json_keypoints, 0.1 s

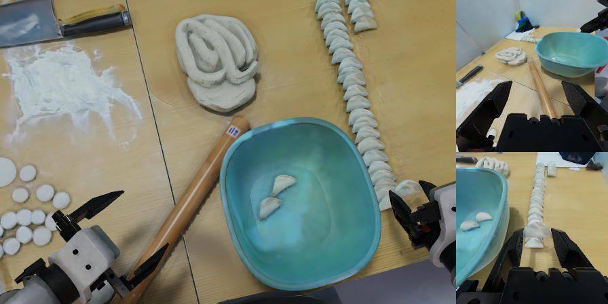R 153 -266 80, 82 5 -57, 5 -100 -2, 42. L 199 96 141, 45 -78 -44, -89 -45 -11, 82. Camera 114 5 723, 24 -6 -97, -26 -97 0
{"right": {"points": [55.1, -272.4, 148.2, 151.8, -235.0, 80.2, 154.9, -296.9, 78.9]}, "left": {"points": [144.9, 189.5, 193.4, 153.1, 73.2, 135.0, 243.9, 118.9, 146.2]}}

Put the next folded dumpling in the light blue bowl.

{"right": {"points": [56.2, -271.3, 149.1, 153.7, -235.2, 82.0, 156.1, -295.2, 80.1]}, "left": {"points": [144.9, 189.6, 193.2, 153.2, 73.1, 135.1, 243.9, 118.8, 146.2]}}
